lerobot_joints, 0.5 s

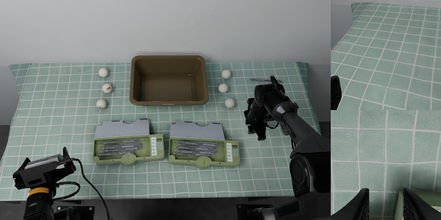R joints 2 98 -63 -4 62 93, 294 -303 102, -4 -8 -100, -100 -6 5, 29. L joints 19 17 -7 -3 22 4, 178 348 182, 86 29 -43, 30 -95 -5, 99. Camera 4 12 871, 42 -2 -91, -2 -100 1
{"right_j1.pos": 1.9, "right_j2.pos": 97.5, "right_j3.pos": -62.6, "right_j4.pos": -4.3, "right_j5.pos": 61.9, "right_j6.pos": 92.6, "right_grip.pos": 29, "left_j1.pos": 19.5, "left_j2.pos": 16.9, "left_j3.pos": -7.2, "left_j4.pos": -3.4, "left_j5.pos": 22.4, "left_j6.pos": 4.1, "left_grip.pos": 100}

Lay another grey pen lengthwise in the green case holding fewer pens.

{"right_j1.pos": -7.5, "right_j2.pos": 101.7, "right_j3.pos": -67.3, "right_j4.pos": -13.0, "right_j5.pos": 58.6, "right_j6.pos": 83.9, "right_grip.pos": 30, "left_j1.pos": 19.5, "left_j2.pos": 16.9, "left_j3.pos": -7.2, "left_j4.pos": -3.4, "left_j5.pos": 22.4, "left_j6.pos": 4.1, "left_grip.pos": 100}
